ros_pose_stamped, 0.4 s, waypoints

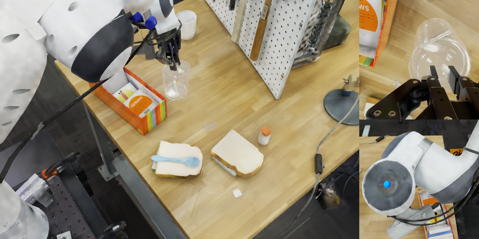R 608 198 136, 12 -22 -97, 87 50 -1, 20. Camera 147 -454 944, 35 47 -81, 81 -59 0
pose: {position: {x: 0.6076, y: 0.1982, z: 0.1357}, orientation: {x: 0.496, y: 0.859, z: -0.066, w: 0.108}}
gripper: {position: 0.0204}

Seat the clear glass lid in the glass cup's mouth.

pose: {position: {x: 0.6065, y: 0.2038, z: 0.1319}, orientation: {x: 0.501, y: 0.862, z: -0.033, w: 0.064}}
gripper: {position: 0.0004}
